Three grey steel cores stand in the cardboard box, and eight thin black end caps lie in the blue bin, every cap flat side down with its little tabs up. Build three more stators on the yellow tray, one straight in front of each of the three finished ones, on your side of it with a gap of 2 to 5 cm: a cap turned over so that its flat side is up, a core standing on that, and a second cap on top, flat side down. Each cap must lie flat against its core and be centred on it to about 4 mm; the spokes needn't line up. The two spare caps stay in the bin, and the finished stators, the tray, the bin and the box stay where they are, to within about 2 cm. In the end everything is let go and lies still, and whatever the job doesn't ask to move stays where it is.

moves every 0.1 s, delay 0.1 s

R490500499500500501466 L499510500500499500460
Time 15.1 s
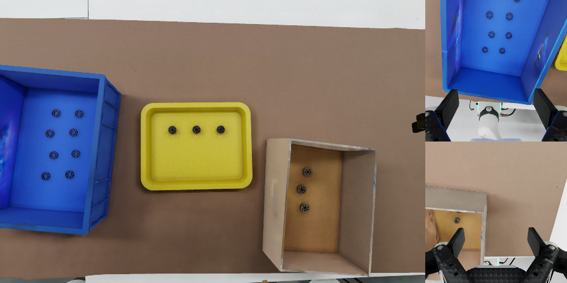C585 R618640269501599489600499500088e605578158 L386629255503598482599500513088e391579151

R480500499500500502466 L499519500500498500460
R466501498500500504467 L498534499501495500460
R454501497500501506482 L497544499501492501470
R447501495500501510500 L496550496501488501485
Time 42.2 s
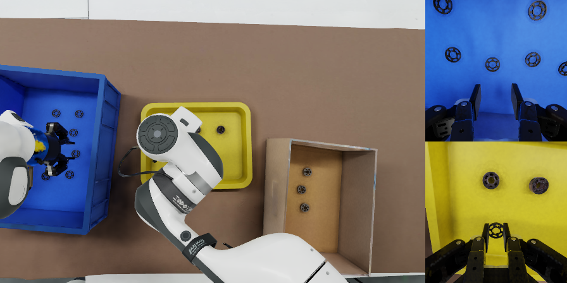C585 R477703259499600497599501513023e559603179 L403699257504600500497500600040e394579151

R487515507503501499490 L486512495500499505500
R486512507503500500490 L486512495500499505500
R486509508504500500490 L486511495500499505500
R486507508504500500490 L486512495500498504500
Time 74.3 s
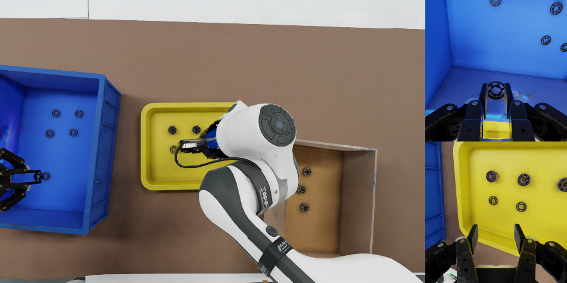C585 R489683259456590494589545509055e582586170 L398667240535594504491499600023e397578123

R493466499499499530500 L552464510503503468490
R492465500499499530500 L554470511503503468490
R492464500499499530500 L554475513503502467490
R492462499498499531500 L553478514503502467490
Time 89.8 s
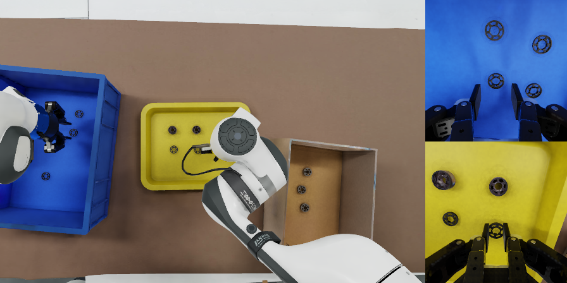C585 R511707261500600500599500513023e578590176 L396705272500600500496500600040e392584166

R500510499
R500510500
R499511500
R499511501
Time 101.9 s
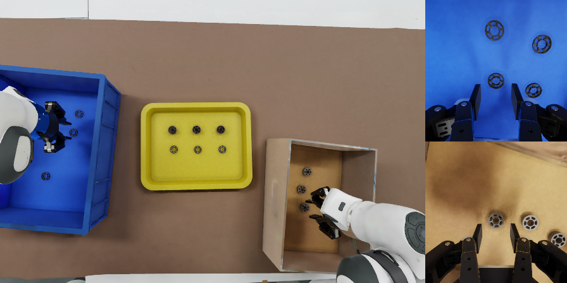C585 R578705217483598496478500598044e623580123 L396705272500600500496500600040e392584166

R495508498
R495509499
R496510499
R496511500
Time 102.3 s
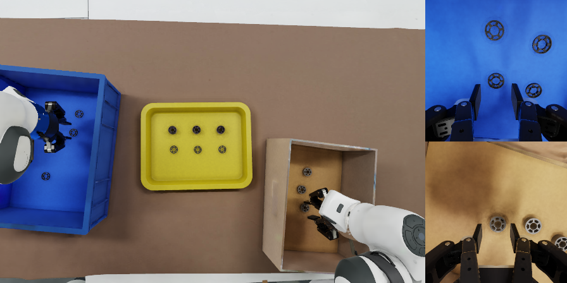C585 R577707216482598497478499598044e623580123 L396705272500600500496500600040e392584166

R497512500
R497509501
R498507501
R498505502
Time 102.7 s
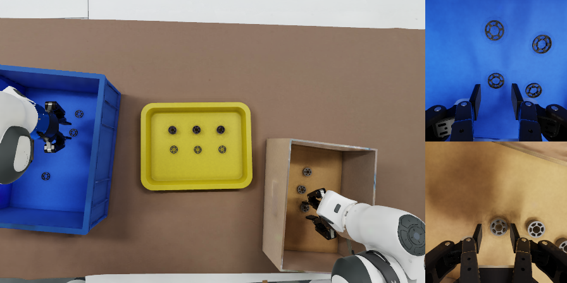C585 R576709216482598497478499598044e623579125 L396705272500600500496500600040e392584166

R497505503
R497504503
R497504503
R498503502
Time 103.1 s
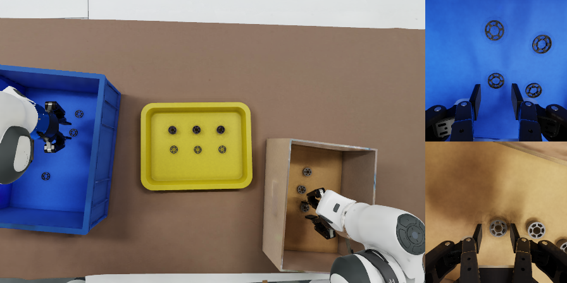C585 R576710216482598497478499598044e622579126 L396705272500600500496500600040e392584166

R498502502
R498502502
R498502502
R498502502
R498502502
R498502502
R499502503
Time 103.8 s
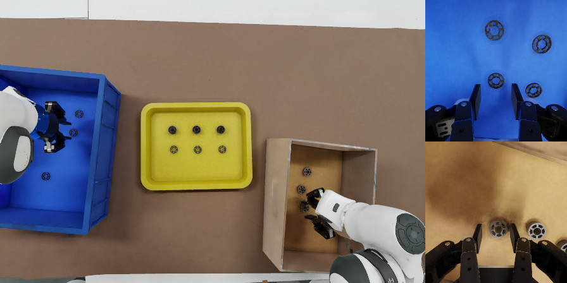C585 R576710216481598496478499598044e622579126 L396705272500600500496500600040e392584166

R500501503
R500500503
R500499503
R500498504
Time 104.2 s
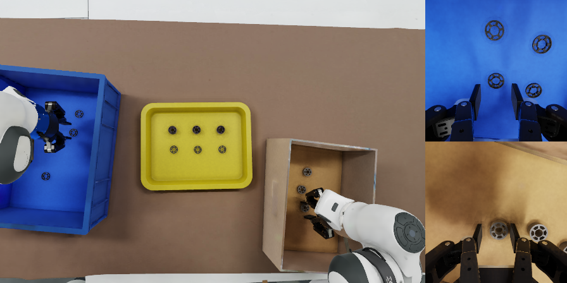C585 R576711216481598496478500598044e622578127 L396705272500600500496500600040e392584166

R500498504
R500498504500500500460
R500498503500500500460
R500498503500500500460
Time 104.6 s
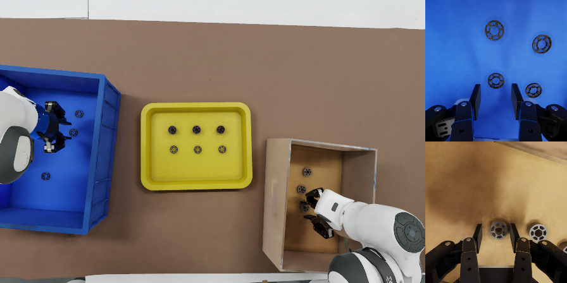C585 R576711216481598496478500598036e621578127 L396705272500600500496500600040e392584166

R500498503500500500473
R500498503500500500475
R500498503500500500475
R500498503500500500475
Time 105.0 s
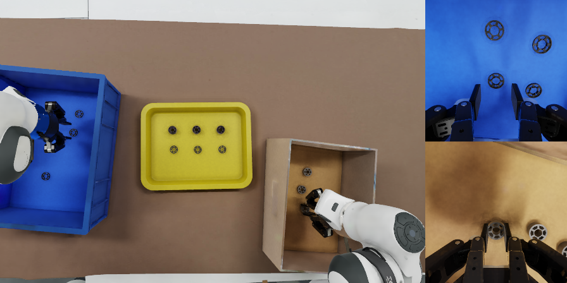C585 R576711216481598496478500598026e621578127 L396705272500600500496500600040e392584166

R500499502
hold
hold
hold
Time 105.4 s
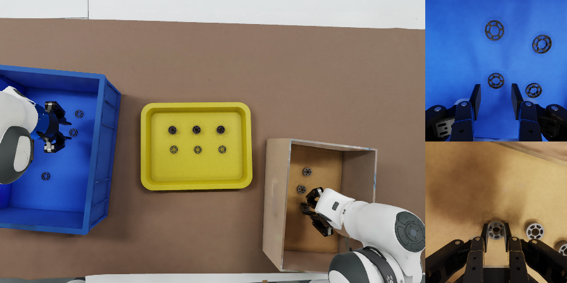C585 R576710217481598496478499598026e622579127 L396705272500600500496500600040e392584166

R500490499
R500480499
R499458499
R498437498
R497419497500499500490
R498410496501499500490
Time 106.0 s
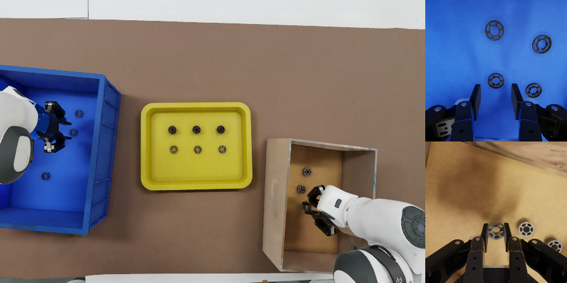C585 R574699218481598493475502597026e624580123 L396705272500600500496500600040e392584166

R501408495502498499490
R502410495502498498490
R495422499502496498490
R487433503501495497490
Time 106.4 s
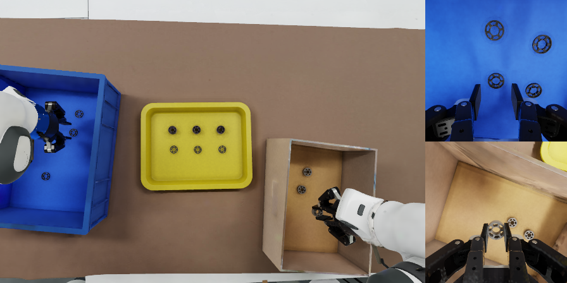C585 R572676219479598493470500595026e629583115 L396705272500600500496500600040e392584166

R475455508500492497490
R466472511499489497490
R461488515499488497490
R460498519498486496490
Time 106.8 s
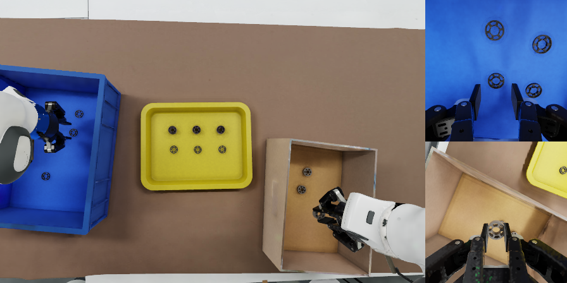C585 R562660222479598494459497591026e628582118 L396705272500600500496500600040e392584166

R460502522498486496490
R460502524499486496490
R460501525500486497490
R459500525500486497490
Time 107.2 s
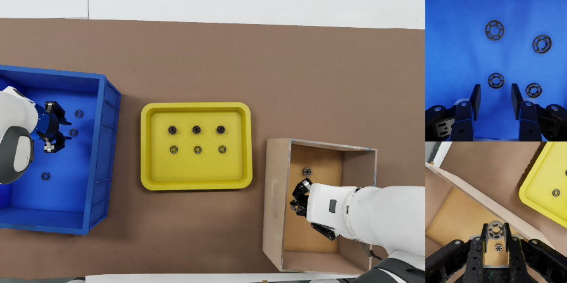C585 R550661226482598490446499584026e622579129 L396705272500600500496500600040e392584166

R459502525500486498490
R460504525500486498490
R461508525500486498490
R462511525501486498490
